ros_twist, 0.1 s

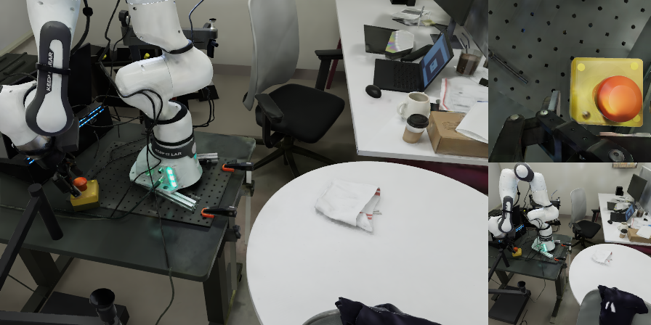R 154 -247 180, -17 31 -94, 88 47 -1, 84. Camera 874 427 984, -74 -19 -64, -23 97 -1

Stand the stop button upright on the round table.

twist: {linear: {x: -0.004, y: 0.011, z: -0.025}, angular: {x: 0.00, y: 0.00, z: 0.00}}
gripper: {position: 0.084}
